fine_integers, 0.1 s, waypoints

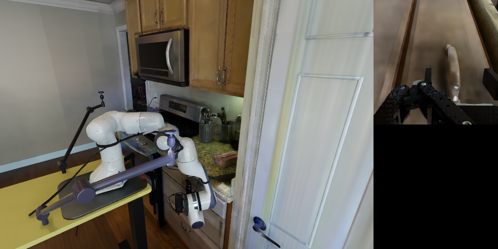R 435 -121 -115, 47 88 0, 0 0 100, 68. Camera -232 -983 725, 57 74 -34, 79 -61 0
43508,-12085,-11462,4798,19462,19512,6837

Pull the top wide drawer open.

43581,-12147,-11228,4901,19491,19463,6807
